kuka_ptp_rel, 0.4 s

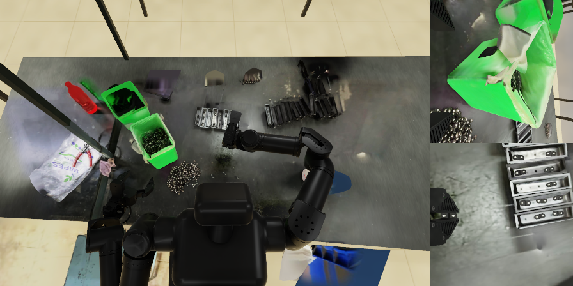R joints -79 -37 98 -109 -151 -6 -77, 433 -81 67, 18 -4 -98, -29 -96 -2, 8. L joints 61 10 49 -154 30 36 -33, 268 343 137, 79 -22 -58, -28 -96 -1, 108. Camera 0 27 1201, 37 -2 -93, -2 -100 2

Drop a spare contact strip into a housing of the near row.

R: PTP_REL {A1 -1.77, A2 6.94, A3 1.46, A4 13.25, A5 1.66, A6 7.33, A7 4.81}
R: GRIP(0.0)
